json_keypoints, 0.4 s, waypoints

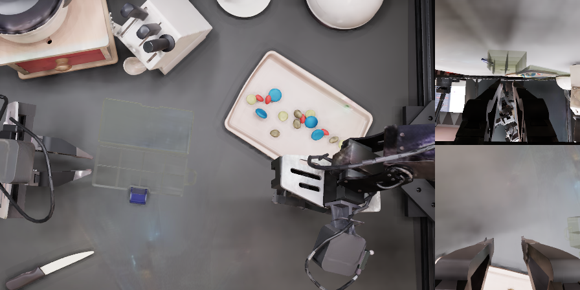R -56 -159 83, -35 30 -89, 24 94 23, 31. L 0 134 59, -9 -87 -49, 100 -9 -3, 14. Camera -2 19 702, 4 -12 -99, -1 -99 12
{"right": {"points": [-14.3, -194.8, 189.0, -62.3, -182.6, 76.8, -49.9, -134.5, 88.3]}, "left": {"points": [10.8, 237.8, 117.8, 16.7, 132.3, 58.3, -16.9, 135.4, 59.2]}}

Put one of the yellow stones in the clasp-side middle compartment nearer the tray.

{"right": {"points": [8.9, -232.6, 197.3, -10.2, -244.4, 76.8, -28.8, -198.9, 85.7]}, "left": {"points": [9.3, 232.6, 118.4, 15.7, 126.1, 61.0, -17.0, 129.1, 61.3]}}
